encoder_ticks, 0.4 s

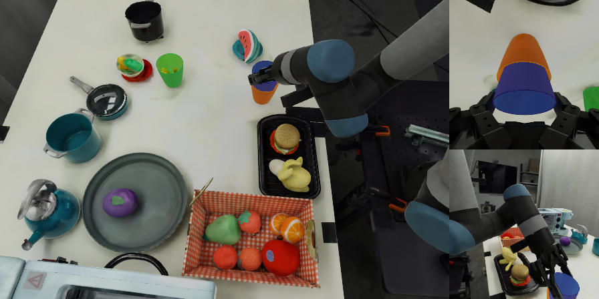R joints -226 -68 142 -203 -99 -169, 419 -292 113, 33 -55 -77, 86 51 0, 74. Camera 499 274 750, 2 -46 -89, -100 -7 1
-521,1278,3659,-261,926,123,74

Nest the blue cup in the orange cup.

-523,1296,3660,-277,925,123,34
